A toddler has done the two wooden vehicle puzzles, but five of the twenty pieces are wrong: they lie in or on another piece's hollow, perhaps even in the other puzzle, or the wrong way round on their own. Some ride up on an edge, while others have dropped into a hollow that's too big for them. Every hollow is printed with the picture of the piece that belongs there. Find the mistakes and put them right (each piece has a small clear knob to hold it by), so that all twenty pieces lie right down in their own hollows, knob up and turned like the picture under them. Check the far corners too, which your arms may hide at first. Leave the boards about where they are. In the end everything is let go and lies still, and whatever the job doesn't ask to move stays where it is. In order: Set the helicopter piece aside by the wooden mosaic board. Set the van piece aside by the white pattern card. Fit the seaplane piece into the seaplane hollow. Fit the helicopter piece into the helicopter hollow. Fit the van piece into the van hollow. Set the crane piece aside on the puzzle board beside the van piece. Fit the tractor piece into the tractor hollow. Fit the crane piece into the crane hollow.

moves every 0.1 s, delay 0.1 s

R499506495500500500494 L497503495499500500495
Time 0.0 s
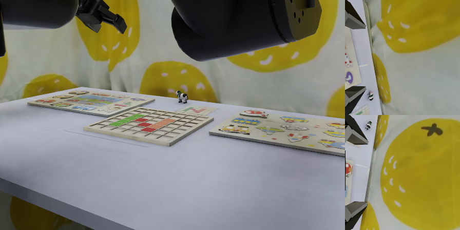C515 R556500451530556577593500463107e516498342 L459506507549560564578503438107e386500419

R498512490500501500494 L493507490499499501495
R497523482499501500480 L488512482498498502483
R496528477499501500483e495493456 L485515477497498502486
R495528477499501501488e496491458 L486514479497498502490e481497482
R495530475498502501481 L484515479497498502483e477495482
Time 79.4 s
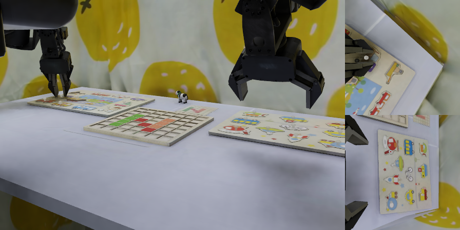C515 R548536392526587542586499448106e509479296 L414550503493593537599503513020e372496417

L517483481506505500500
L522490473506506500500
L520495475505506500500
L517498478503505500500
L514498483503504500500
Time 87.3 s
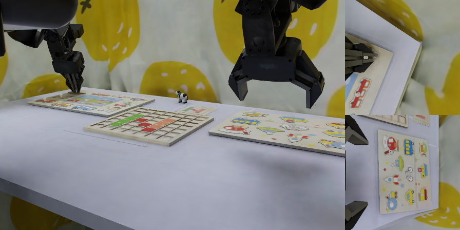C515 R548536392526587542586499448106e509479296 L422550519503586550599502490007e369491430

L500502499
hold
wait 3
L500500500500499500515
L500499500500499500515
L500495500500500500512
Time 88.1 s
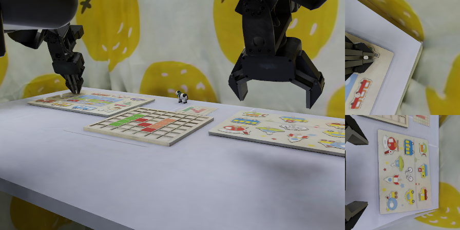C515 R548536392526587542586499448106e509479296 L422551519503586550600502491012e369492430

L500490501
L500484492501502500540
L500480484501504500540
L500486473500506500540
L500491468500507500540
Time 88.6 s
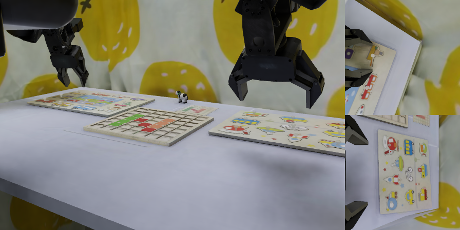C515 R548536392526587542586499448106e509479296 L423545514505586550599502487055e367491427

L500495468500507500540
L500495468500507501533
L500494465500507501518
L500494465500507500507
L500495465500508500500
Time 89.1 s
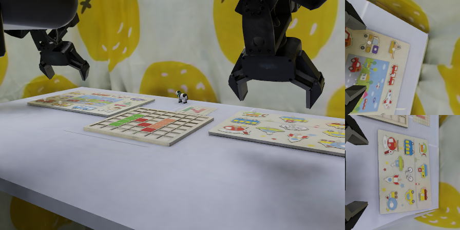C515 R548536392526587542586499448106e509479296 L424541497511586549597502475105e359489417

L500495465500508500500
L500495466500507501500
L500495465500507501500
L500495464500508500500
L500495466500508500500
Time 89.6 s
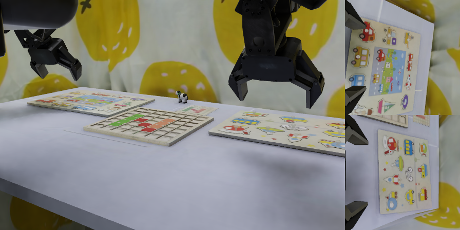C515 R548536392526587542586499448106e509479296 L425539480518586547593502462106e351484407

L499495470500506501500
L500496474500505500500
L501497479500505500500
L500498483500504500500
L500498486500503500500
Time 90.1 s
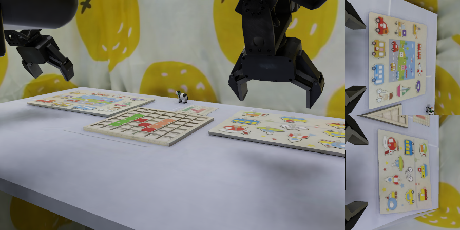C515 R548536392526587542586499448106e509479296 L425537467523586546588501453106e345478400

L500499490
L500499492500502500500
L500499493
L500499492500502501500e499498496
L501499493
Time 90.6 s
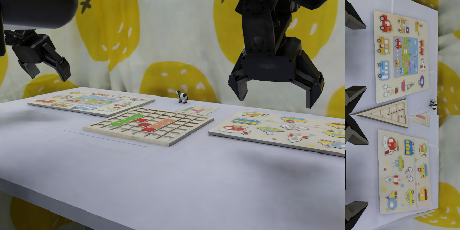C515 R548536392526587542586499448106e509479296 L425536462524586545587502451106e343476397

L501499493500502500500
L500499494
L500499497
hold
hold
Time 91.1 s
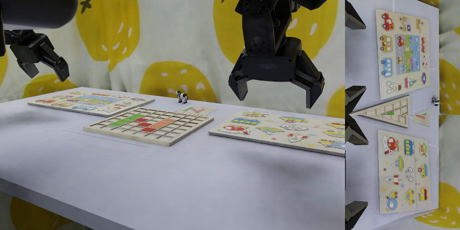C515 R548536392526587542586499448106e509479296 L426536459525586544586502449106e343475396

hold
hold
hold
hold
hold
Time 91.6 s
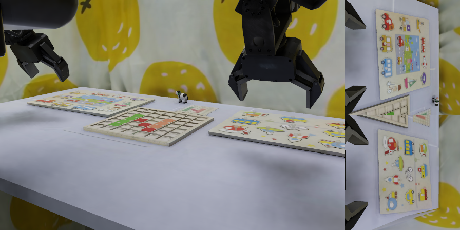C515 R548536392526587542586499448106e509479296 L426536460525586544586502449106e343475396

hold
hold
hold
hold
hold
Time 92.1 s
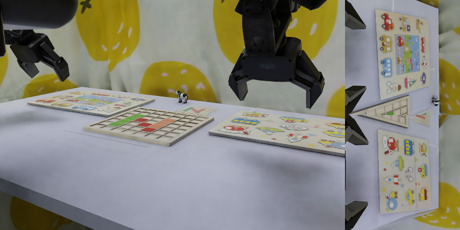C515 R548536392526587542586499448106e509479296 L426536460525586544586502449106e343475396

done
